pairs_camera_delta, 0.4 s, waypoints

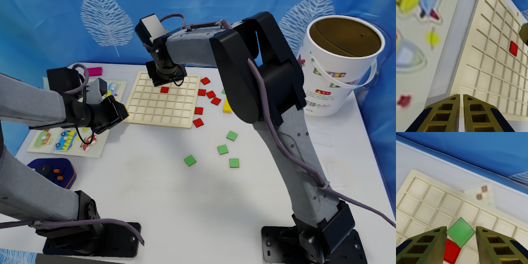R -100 -172 738, -15 1 99, 95 -29 15, 32. L -216 -50 683, 38 -8 92, 81 -44 -37, 2. Camera 555, -4 -55 -84

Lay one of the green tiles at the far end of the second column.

R: position x=-38 y=-20 z=+6 rotation rx=-0.4 ry=-8.1 rz=-11.0 grip=-5 | L: position x=+0 y=+4 z=+2 rotation rx=-0.9 ry=-0.4 rz=+0.0 grip=-1
